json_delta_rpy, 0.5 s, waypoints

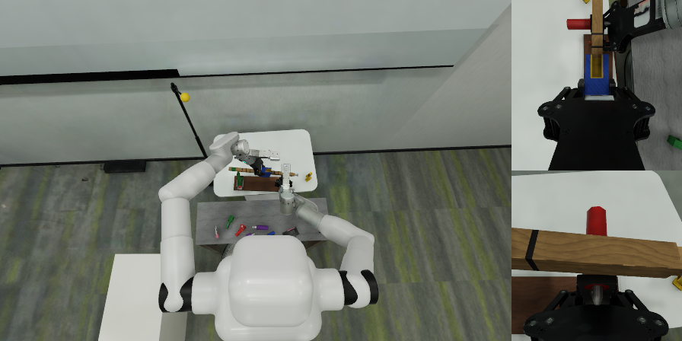R 501 -124 92, 70 -5 -71, -7 -100 0, 24. L 512 -14 211, -1 -39 -92, -100 8 -2, 30. Camera 37 14 1368, 38 0 -93, -4 -100 -2

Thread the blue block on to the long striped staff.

{"right": {"position": {"x": 0.0, "y": 0.1, "z": 0.0}, "grip": 0.00}, "left": {"position": {"x": -1.6, "y": -6.0, "z": -4.4}, "rotation": {"roll": -2.0, "pitch": 0.1, "yaw": 0.0}, "grip": 0.35}}
